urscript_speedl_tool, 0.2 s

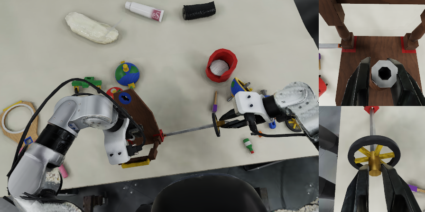R 165 556 178, -74 67 -10, -8 5 100, 14. L -61 587 152, 39 92 -6, -92 38 -8, 20. Camera 686, 0 93 37, 100 0 0

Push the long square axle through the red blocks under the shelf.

speedl(in_tool([0.005, -0.002, 0.015, 0.00, 0.00, 0.00]), a=5) # right
rq_move(255) # right
speedl(in_tool([0.000, 0.000, 0.000, 0.00, 0.00, 0.00]), a=5) # left
rq_move(255) # left
